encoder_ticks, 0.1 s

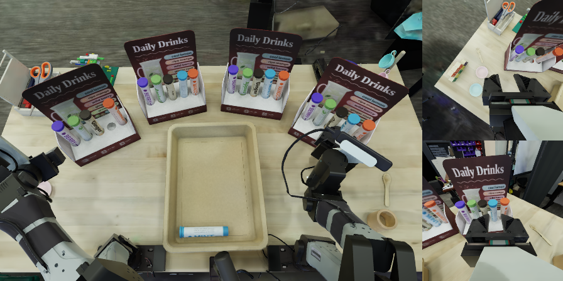R joints -7 70 13 46 30 8, 336 -388 139, 78 -60 -18, -62 -79 -4, 38. L joints 51 62 56 -43 13 14, 232 468 199, 58 36 -73, 54 -84 1, 50. Camera -13 3 844, 43 1 -90, 0 -100 -2
1971,2845,2192,2566,2392,2143,38,2624,2752,2684,1563,2191,2204,50

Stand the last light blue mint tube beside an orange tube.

1998,2739,2247,2280,2389,2177,39,2643,2770,2707,1572,2208,2222,50
